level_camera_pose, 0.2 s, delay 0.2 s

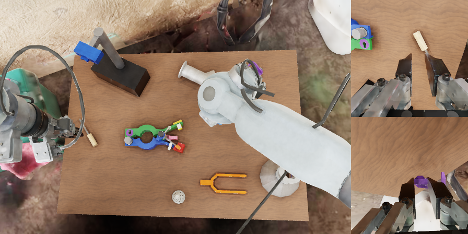R 121 826 332, 32 81 48, -67 -17 73, 17. L -330 780 172, 19 98 3, -98 20 -8, 16. Camera 967, -11 96 26, 99 11 0
R530706333532581548433483573017 L417695293519598503402520492016

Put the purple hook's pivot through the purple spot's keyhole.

R518704324522589541443477579001 L418696293531595504409531473007
